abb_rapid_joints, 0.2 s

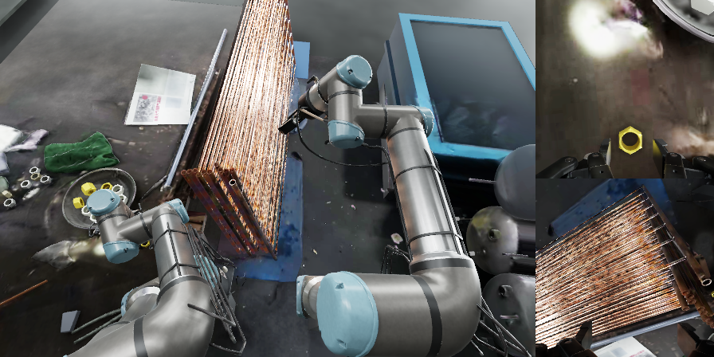R joints 95 -101 101 -108 -66 -51, 457 31 361, 26 43 -87, -86 50 -1, 87. L joints 125 -115 149 -124 -90 131, 124 501 41, 0 0 -100, 99 -11 0, 48. Camera -164 45 1037, 51 4 -86, 11 -99 2
T_ROB_R: MoveAbsJ [94.5,-101.4,101.0,-108.0,-65.8,-51.1], vmax, fine, tool0;
T_ROB_R: g_MoveTo 87.3;
T_ROB_L: MoveAbsJ [125.3,-114.8,149.0,-124.1,-89.8,131.3], vmax, fine, tool0;
T_ROB_L: g_MoveTo 47.6;

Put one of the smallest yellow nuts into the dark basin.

T_ROB_R: g_MoveTo 87.4;
T_ROB_L: MoveAbsJ [125.5,-111.1,151.0,-129.7,-89.8,131.3], vmax, fine, tool0;
T_ROB_L: g_MoveTo 47.0;
